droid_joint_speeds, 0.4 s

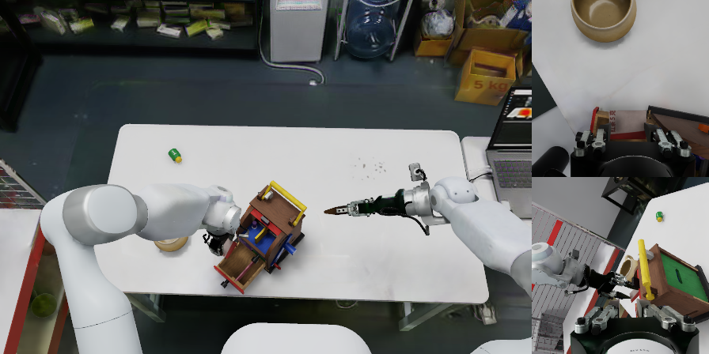R joints 47 37 -110 78 114 -31 -59, 500 -141 284, 3 92 -40, 44 -37 -82, 24. L joints 126 74 -57 -94 132 -12 -35, 461 137 104, 2 0 -100, 87 -49 2, 47. Camera 48 -13 1338, 46 3 -89, 3 -100 -2

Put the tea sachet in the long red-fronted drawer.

[0.00, 0.00, 0.00, 0.00, 0.00, 0.00, 0.00, 0.72, 0.07, 0.01, -0.05, -0.07, 0.19, 0.04, 0.04, 0.98]
